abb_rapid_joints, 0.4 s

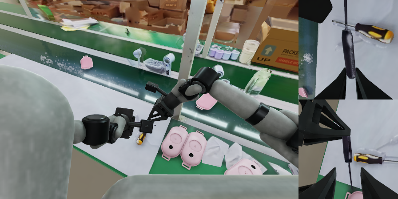R joints -25 31 -40 -117 22 64 -51, 422 58 164, -18 70 -69, 89 -18 -41, 34. L joints -39 72 -78 -136 -21 42 -17, 414 140 135, 54 -20 -81, -81 14 -57, 12. Torso joints 638. Base. Camera 65 61 630, 70 1 -71, 0 -100 0
T_ROB_R: MoveAbsJ [-25.4,30.5,-40.1,-116.8,22.3,64.2,-51.0], vmax, fine, tool0;
T_ROB_R: g_MoveTo 33.8;
T_ROB_L: MoveAbsJ [-38.7,71.8,-77.6,-135.7,-21.2,41.7,-16.5], vmax, fine, tool0;
T_ROB_L: g_MoveTo 12.4;
Set_torso [637.8];
Set_base [0.0,0.0,0.0];

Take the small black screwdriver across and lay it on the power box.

T_ROB_R: MoveAbsJ [-25.9,28.5,-41.9,-114.6,21.0,63.7,-51.0], vmax, fine, tool0;
T_ROB_R: g_MoveTo 34.3;
T_ROB_L: MoveAbsJ [-42.5,70.6,-81.2,-133.6,-18.4,41.1,-14.5], vmax, fine, tool0;
T_ROB_L: g_MoveTo 0.0;
